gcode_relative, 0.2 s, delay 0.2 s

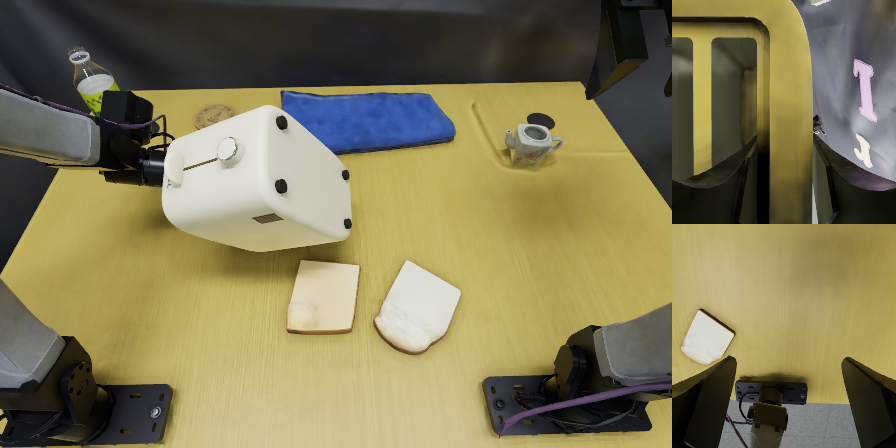R 275 -347 316, 44 3 -90, 4 -100 -2, 87. L 324 124 137, 13 -93 -34, 95 2 32, 36. Camera -81 -9 557, 58 -1 -82, -2 -100 0

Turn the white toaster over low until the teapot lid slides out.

T2 G91 G1 X-1.3 Y7.1 Z20.2 A-0.8 B-5.1 C-0.1 S0.0
